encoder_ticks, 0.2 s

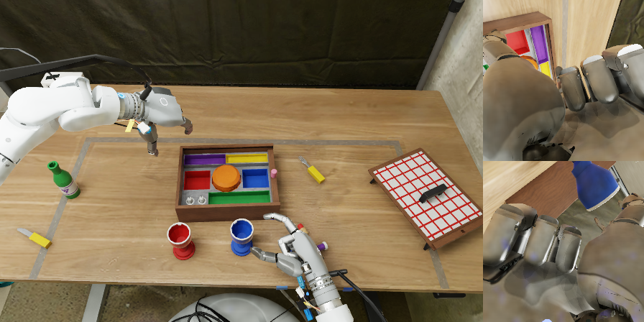R joints -90 -8 0 -95 -28 39 -4, 383 -64 100, 35 90 -27, -93 36 1, 76, tips -74 -121 228, -72 -212 229, -31 -147 129, -10 -149 125, 9 -156 118. L joints 8 55 45 -94 44 -39 -31, 595 169 212, 26 22 -94, 70 -72 2, 85, tips -63 117 219, -64 218 219, -20 149 122, 1 151 118, 20 157 110. Camera 26 -13 889, 59 0 -80, -1 -100 0
1025,1953,2044,963,1727,2495,2006,76,-74,-121,228,-72,-212,229,-31,-147,129,-10,-149,125,9,-156,118,2136,2670,2556,977,2549,1602,1690,85,-63,117,219,-64,218,219,-20,149,122,1,151,118,20,157,110

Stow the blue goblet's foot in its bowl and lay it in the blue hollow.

1026,1954,2043,965,1726,2500,2003,79,-74,-121,228,-72,-212,229,-31,-147,130,-10,-149,125,9,-156,117,2136,2670,2556,977,2549,1602,1690,87,-62,117,219,-64,217,219,-20,150,122,1,151,118,20,157,110
